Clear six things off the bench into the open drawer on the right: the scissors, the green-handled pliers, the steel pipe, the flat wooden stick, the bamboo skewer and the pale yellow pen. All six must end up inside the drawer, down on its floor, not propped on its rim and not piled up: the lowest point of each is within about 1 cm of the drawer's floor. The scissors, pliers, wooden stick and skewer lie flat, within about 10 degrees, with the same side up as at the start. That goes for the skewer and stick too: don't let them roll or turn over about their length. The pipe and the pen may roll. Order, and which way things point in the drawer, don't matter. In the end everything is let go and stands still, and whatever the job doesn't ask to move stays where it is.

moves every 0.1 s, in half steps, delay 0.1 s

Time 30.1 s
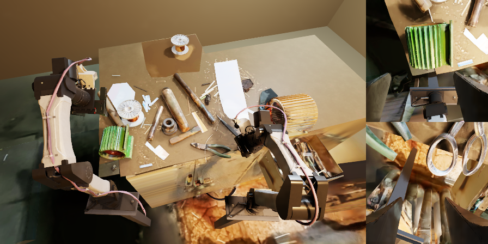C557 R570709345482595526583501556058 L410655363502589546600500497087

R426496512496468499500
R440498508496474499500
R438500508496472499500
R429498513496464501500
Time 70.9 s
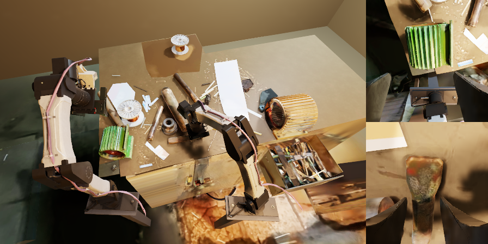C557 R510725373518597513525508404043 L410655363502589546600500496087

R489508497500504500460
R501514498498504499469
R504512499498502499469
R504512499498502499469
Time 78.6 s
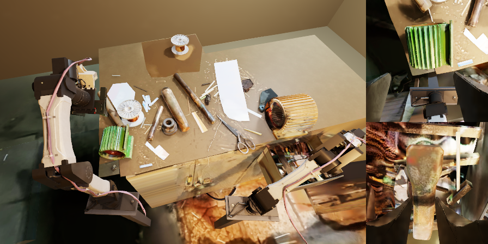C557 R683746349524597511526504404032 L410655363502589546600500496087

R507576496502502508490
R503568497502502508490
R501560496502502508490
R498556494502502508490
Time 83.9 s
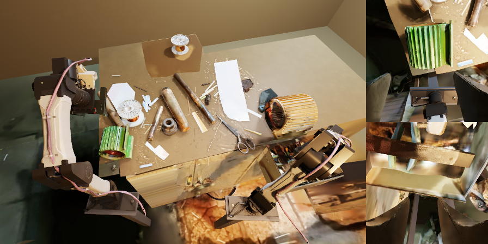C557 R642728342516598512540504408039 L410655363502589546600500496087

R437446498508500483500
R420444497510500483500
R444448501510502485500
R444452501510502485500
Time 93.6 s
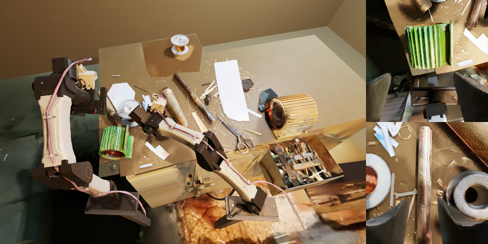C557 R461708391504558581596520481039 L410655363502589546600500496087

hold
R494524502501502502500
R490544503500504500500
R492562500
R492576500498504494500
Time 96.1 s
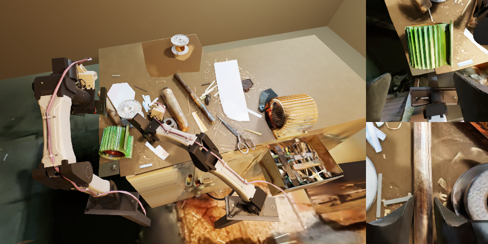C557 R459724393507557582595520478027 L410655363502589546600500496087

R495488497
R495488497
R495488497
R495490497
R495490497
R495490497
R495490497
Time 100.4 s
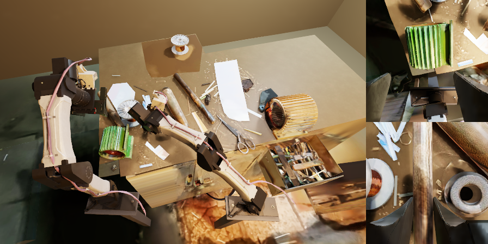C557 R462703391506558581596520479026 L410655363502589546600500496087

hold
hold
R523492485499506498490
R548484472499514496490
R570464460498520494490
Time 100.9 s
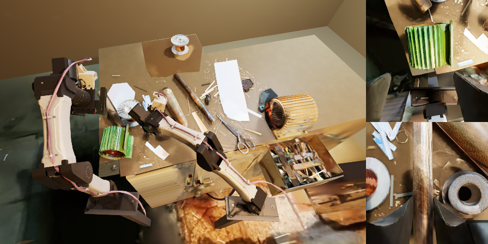C557 R464707390509559580596516477026 L410655363502589546600500496087

R574416461505526503490
R580384466512528505490
R589384470516532504490
R595394474517532502490
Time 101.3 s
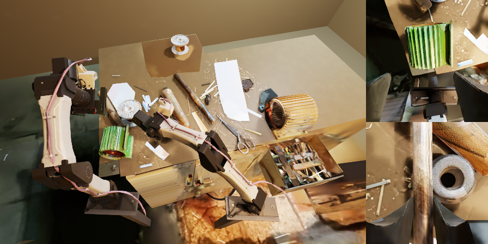C557 R475708382520564574594508468026 L410655363502589546600500496087

R586412475515532502490
R585426471511530503490
R587432470511528503490
R590434472512528505490
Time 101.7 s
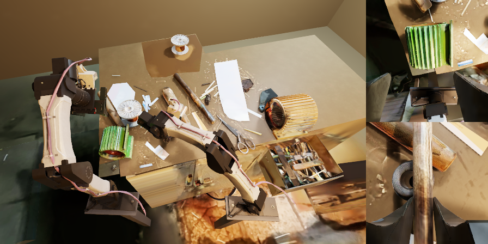C557 R488701375533562571589503455026 L410655363502589546600500496087

R594434472511528503490
R595438474511526503490
R595444474511526501490
R598454471510524499490
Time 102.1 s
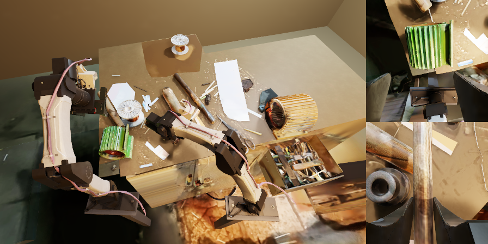C557 R501698370542562566583503445026 L410655363502589546600500496087

R598460471508524498490
R598464471508522498490
R598470473508520498490
R600474471506520498490
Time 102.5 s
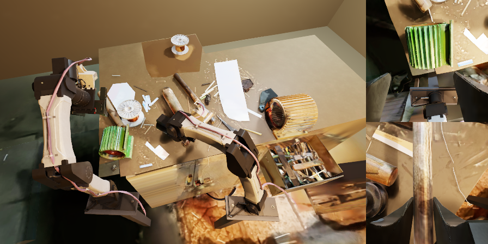C557 R515696365550562561576502436026 L410655363502589546600500496087

R600478471505518497490
R597484474504516499490
R597490474503516497490
R596494472501514498490
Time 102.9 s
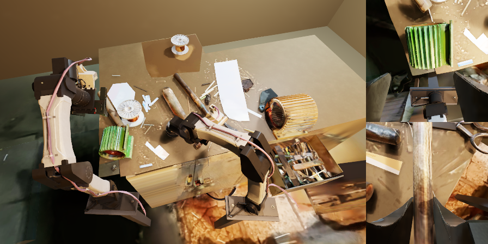C557 R530695361556561556570501429026 L410655363502589546600500496087

R596500472499514496490
R597504469499512496490
R597506469499512496490
R597508468497510495490
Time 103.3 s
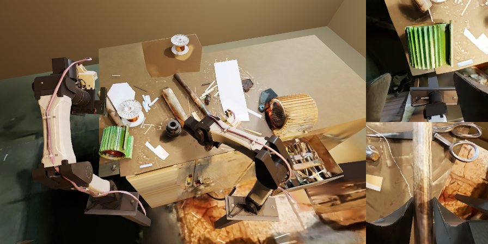C557 R544697357559562552563504423026 L410655363502589546600500496087

R597510469494508493490
R595512470494506491490
R595514468492506492490
R594514466489506491490
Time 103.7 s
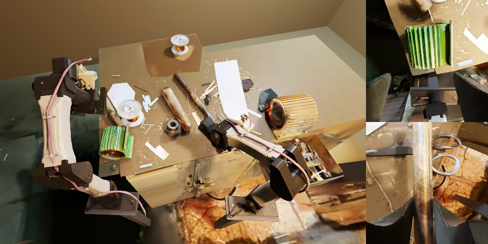C557 R558700354562563548557506418026 L410655363502589546600500496087

R594516466489506491490
R594516466489506491490
R594518466490504492490
R592518465488504493490
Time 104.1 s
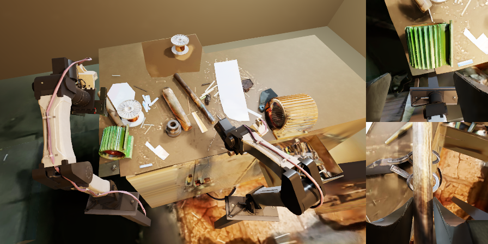C557 R573702351564563544551507414026 L410655363502589546600500496087

R590520465488504493490
R589524468486504493490
R587526468486502495490
R585528471486502495490
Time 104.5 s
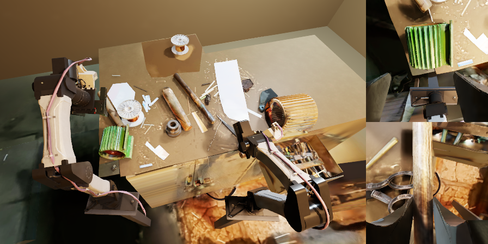C557 R588705348567562540544509411026 L410655363502589546600500496087

R582528474489502497490
R579530477489502499490
R549524481488496501490
R546526486491496505490
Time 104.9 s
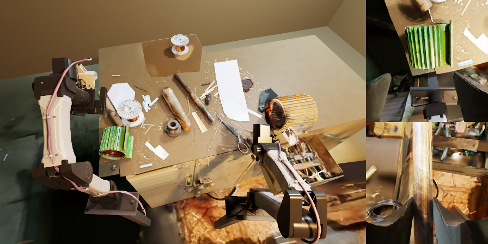C557 R603709345572561535537509407026 L410655363502589546600500496087

R553528496498498507490
R566530499502502508490
R540528495496498507490
R535536501496496509490
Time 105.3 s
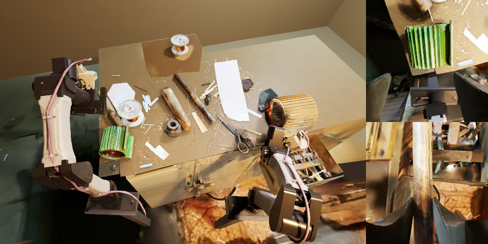C557 R615711344574559532531513406026 L410655363502589546600500496087

R544542511504498514490
R560542515510502514490
R536536509503496512490
R531540514506496513490
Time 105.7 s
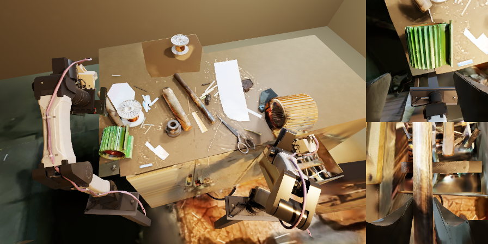C557 R626715344576559529524517404026 L410655363502589546600500496087

R538540527514496515490
R555542535523502515490
R557542536525502514490
R558540546526502514490
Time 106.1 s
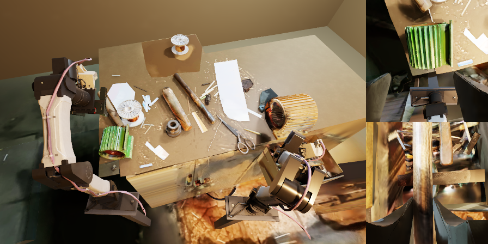C557 R636721344576559527517523404026 L410655363502589546600500496087

R560532554530500513490
R568524567534498510490
R574512575538496504490
R575510579538494502490
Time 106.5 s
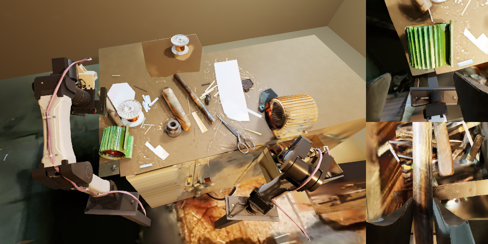C557 R647730346576559526509531405026 L410655363502589546600500496087

R571516578534488503490
R568522577530482502490
R567522579527478501490
R546530587523476500490
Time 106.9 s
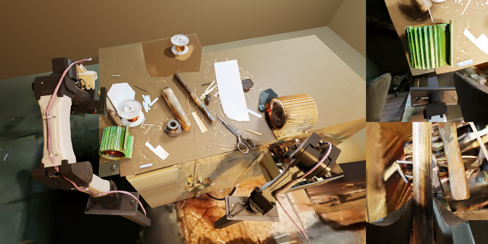C557 R658735351578555530507540409026 L410655363502589546600500496087

R528538594519474501490
R514544596517474502490
R500548591515476502490
R489542590515476500490
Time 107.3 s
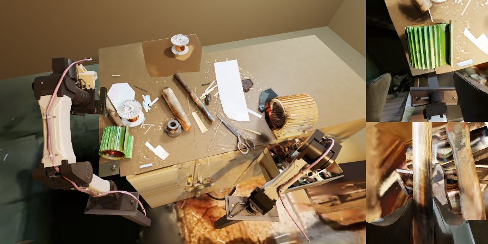C557 R666746358577554534509544410026 L410655363502589546600500496087

R486532585515480500490
R491524573515482500490
R496516561515486500490
R500510552516488500490
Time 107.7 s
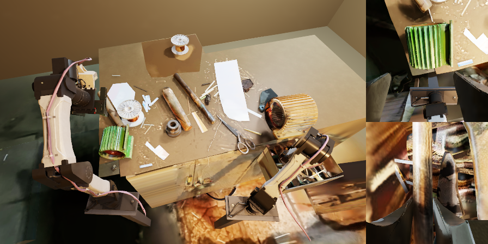C557 R664755364575554537513543411026 L410655363502589546600500496087

R500504548516488500490
R499502548515488500490
R494506545513488501490
R493508543511488501490
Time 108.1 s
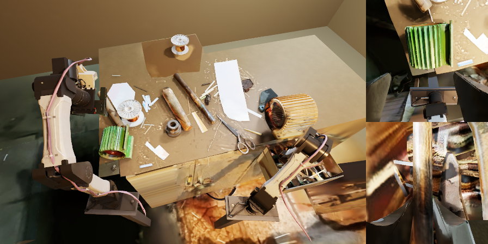C557 R665757366576553538513545412026 L410655363502589546600500496087

R491512542511488503490
R492514539509488504490
R491510536509488504490
R491504536511488501490
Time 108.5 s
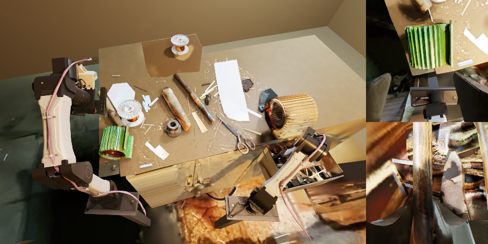C557 R665760367576553538513545412026 L410655363502589546600500496087

R490502534511488501490
R490502534509486504490
R488502532509486504490
R488502532509486504490
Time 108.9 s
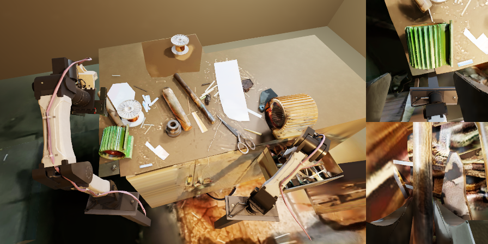C557 R665760367577552538513546412026 L410655363502589546600500496087

R487502530507486504490
R486502526507488504490
R489500520505490505490
R493498514505494503490
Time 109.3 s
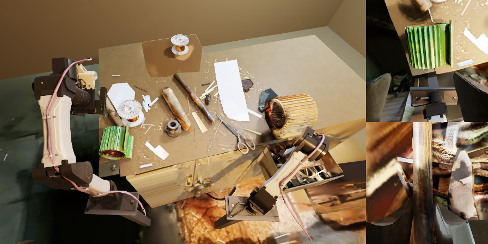C557 R664760370575552542516548414026 L410655363502589546600500496087

R500496508
R503494503
R502494501
R504494501
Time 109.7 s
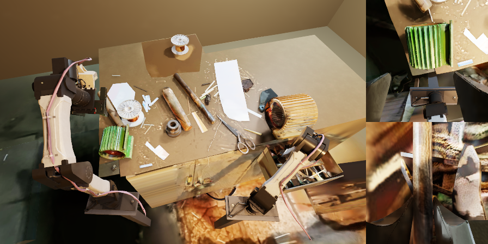C557 R663761371573552545517549415026 L410655363502589546600500496087

R504494501
R504494501
R504494501
R504494501
R504494501
R504494501
R504496501
R504496499
R502496499
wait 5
R502498499500500500514
R500498500500500500511
R500498500500500500509
R489516491495498505500
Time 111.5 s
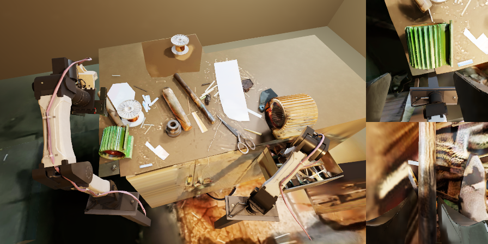C557 R666757373575548545518552416037 L410655363502589546600500496087

R479532485492498508500
R478538481490498509500
R481514470490498509500
R483488459492498508500
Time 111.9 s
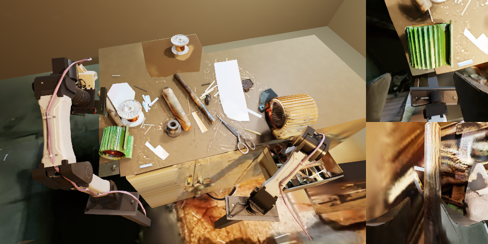C557 R666756373576547545518552416036 L410655363502589546600500496087

R490444447495496505500
R508402444
R504388439499492498500
R489392435498484499500
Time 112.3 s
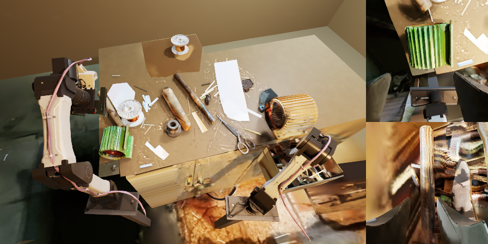C557 R666746366574550544516551415036 L410655363502589546600500496087

R455428442492474500500
R435454451489466499500
R421478459485462500500
R413484463479462499538
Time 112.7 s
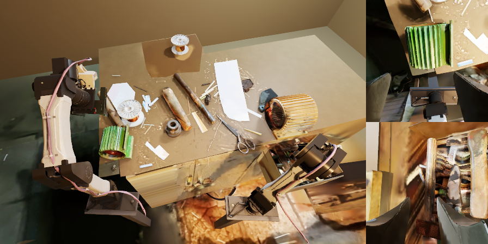C557 R661730357571550550524550417036 L410655363502589546600500496087

R413480468476464494538
R416476473477466492521
R415480477474466488500
R410484481474466488500
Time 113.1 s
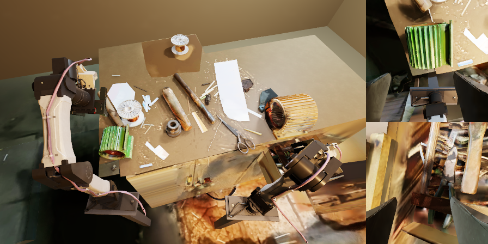C557 R649724351564554555537541417074 L410655363502589546600500496087

R414488480474468488500
R416488479474470486500
R416488479474470486500
R420488478473472485500
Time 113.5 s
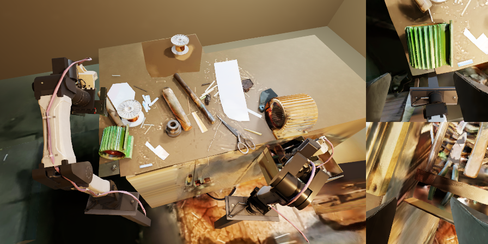C557 R635719350557557559553529421074 L410655363502589546600500496087

R422490480475474484500
R421492482477474483500
R421494482477474485500
R421496484480474487500
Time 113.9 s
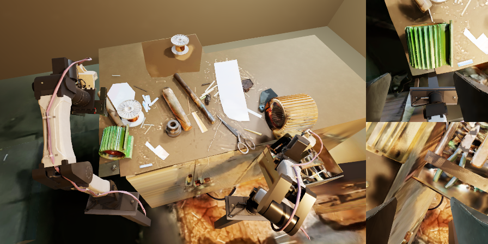C557 R622714350552558563566519427074 L410655363502589546600500496087

R424496487480474487500
R422498488482474488500
R425496491485474490500
R427490499487474489500
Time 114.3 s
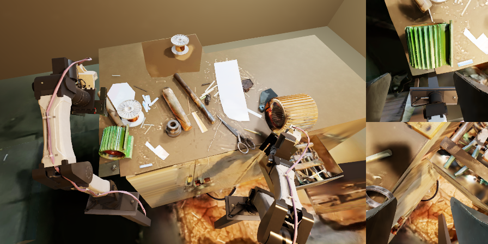C557 R605710349542561567580509441074 L410655363502589546600500496087

R428488503489474491500
R429480513492474492500
R431470519498476492500
R429470521498476494500
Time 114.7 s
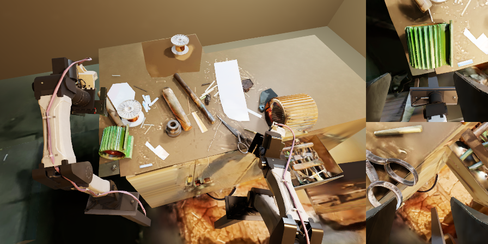C557 R590709349531564570590503457074 L410655363502589546600500496087

R429474521497476497500
R428476524498476499500
R426478526498474499500
R423486523496474499500
